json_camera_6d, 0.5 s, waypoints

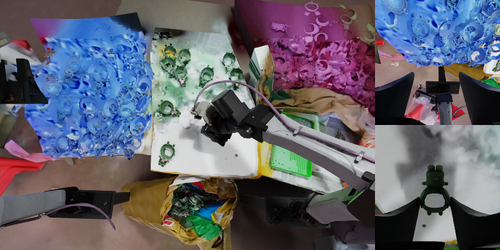R 110 32 651, -41 12 90, 43 -85 31, 58. L -430 -70 445, 1 -11 99, 100 1 -1, 87. Camera 705, 0 -34 -94
{"right": {"position": [0.110, 0.032, 0.651], "rotation": [-0.804, -0.519, -0.292, 0.433, -0.846, 0.311], "gripper": 0.058}, "left": {"position": [-0.430, -0.070, 0.445], "rotation": [0.006, -0.993, -0.114, 1.000, 0.007, -0.005], "gripper": 0.087}}

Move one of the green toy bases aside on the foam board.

{"right": {"position": [0.149, 0.031, 0.650], "rotation": [-0.804, -0.518, -0.293, 0.432, -0.846, 0.311], "gripper": 0.042}, "left": {"position": [-0.430, -0.070, 0.445], "rotation": [0.006, -0.993, -0.114, 1.000, 0.007, -0.005], "gripper": 0.087}}
